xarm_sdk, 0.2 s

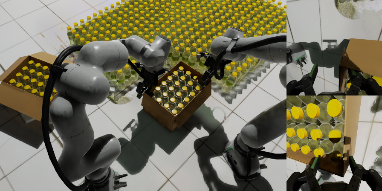R 381 -276 179, -22 34 -91, 54 -74 -40, 80. L 348 97 197, -26 34 -90, 53 -73 -43, 79. Camera -321 247 1191, 55 -12 -82, -19 -98 2
right.set_servo_cartesian([380.6, -276.2, 179.1, -156.2, -1.2, 35.7])
right.set_gripper_position(750)
left.set_servo_cartesian([348.2, 97.4, 197.1, -154.7, 1.0, 36.1])
left.set_gripper_position(744)

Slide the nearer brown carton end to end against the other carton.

right.set_servo_cartesian([377.8, -272.4, 178.0, -154.0, 0.1, 36.8])
right.set_gripper_position(744)
left.set_servo_cartesian([354.1, 106.2, 200.0, -154.1, -0.2, 36.5])
left.set_gripper_position(748)
